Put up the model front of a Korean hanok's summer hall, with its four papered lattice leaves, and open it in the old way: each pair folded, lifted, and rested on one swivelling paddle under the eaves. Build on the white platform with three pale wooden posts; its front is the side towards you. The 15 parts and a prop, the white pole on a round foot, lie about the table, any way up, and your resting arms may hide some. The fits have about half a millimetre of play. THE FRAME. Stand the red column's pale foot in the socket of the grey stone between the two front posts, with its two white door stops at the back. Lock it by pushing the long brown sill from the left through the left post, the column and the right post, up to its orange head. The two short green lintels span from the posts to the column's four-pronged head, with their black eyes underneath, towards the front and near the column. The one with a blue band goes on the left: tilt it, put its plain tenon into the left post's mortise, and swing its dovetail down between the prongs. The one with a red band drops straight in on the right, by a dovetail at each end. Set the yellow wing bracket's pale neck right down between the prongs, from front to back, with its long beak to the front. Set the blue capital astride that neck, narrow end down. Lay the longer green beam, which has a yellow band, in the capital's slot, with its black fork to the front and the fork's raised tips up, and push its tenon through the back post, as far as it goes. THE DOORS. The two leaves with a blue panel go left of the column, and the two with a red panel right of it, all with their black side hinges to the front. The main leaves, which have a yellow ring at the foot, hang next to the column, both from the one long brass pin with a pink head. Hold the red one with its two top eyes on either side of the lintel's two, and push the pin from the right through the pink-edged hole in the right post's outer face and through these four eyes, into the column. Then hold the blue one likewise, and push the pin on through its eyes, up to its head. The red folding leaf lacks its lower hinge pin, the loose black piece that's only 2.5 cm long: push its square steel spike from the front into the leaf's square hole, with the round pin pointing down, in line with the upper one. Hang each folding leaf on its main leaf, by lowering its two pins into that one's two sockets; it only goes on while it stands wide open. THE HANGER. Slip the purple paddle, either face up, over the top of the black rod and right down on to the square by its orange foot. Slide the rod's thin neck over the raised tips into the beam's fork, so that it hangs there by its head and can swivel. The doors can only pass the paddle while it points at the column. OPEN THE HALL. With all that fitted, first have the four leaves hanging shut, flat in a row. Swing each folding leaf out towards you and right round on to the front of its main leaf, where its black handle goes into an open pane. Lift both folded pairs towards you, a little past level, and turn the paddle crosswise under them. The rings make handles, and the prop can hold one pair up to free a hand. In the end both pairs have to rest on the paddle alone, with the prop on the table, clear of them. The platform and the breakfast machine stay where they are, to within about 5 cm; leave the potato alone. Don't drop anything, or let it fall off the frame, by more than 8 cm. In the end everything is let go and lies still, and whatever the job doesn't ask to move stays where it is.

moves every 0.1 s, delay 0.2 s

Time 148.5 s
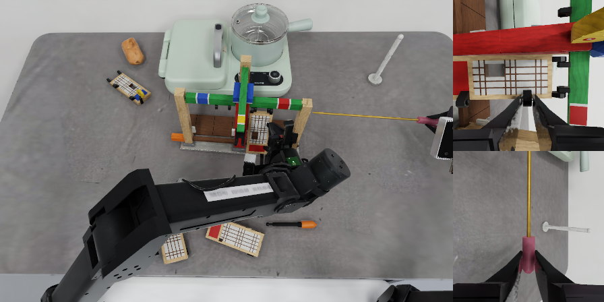C560 R606632343481568571507429570014 L526642346482525595503404526010

hold
R497500500
R495500500499499500490
R494500501
R493500501
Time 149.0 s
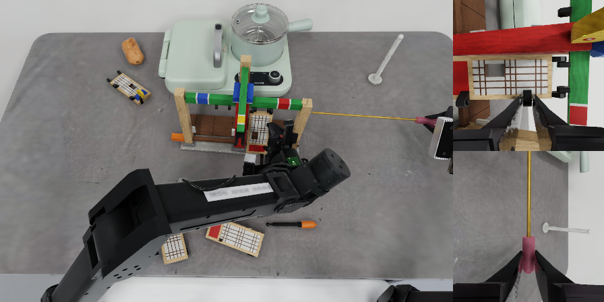C560 R605632343480568571507429570014 L526642346482525595503404526010

R493499501
R493499501
R496500500
hold
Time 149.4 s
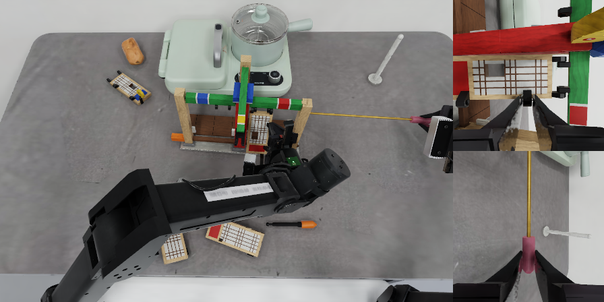C560 R602632343480569570506430571014 L526642346482525595503404526010

hold
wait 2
R490500501
R480500502
R476500503
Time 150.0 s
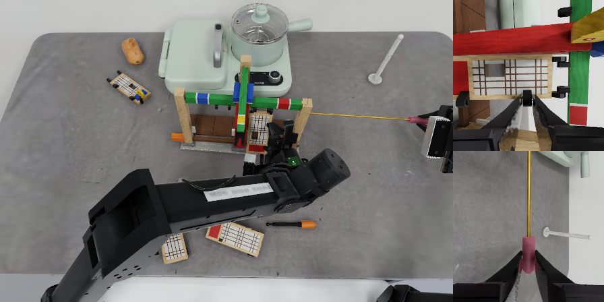C560 R601633343480569570507430571014 L526642346482525595503404526010

R476500503
R477500502
R478500502
R487501501
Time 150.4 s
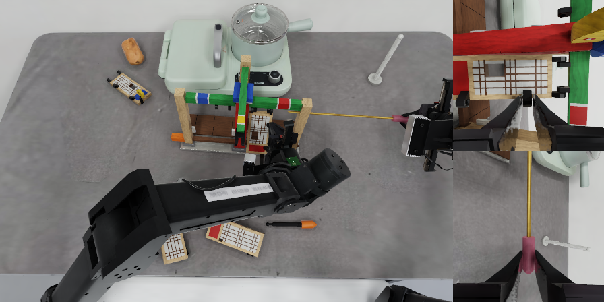C560 R592632344480569570506430571013 L526642346482525595503404526010

R496501501
hold
hold
hold
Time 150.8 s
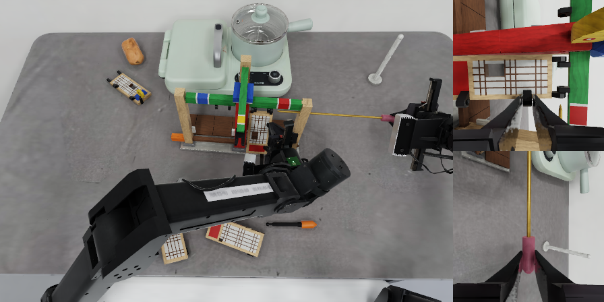C560 R588633344480569570506430571013 L526642346482525595503404526010

R496500501
R491500501
R489500501
R489500501
R489500501
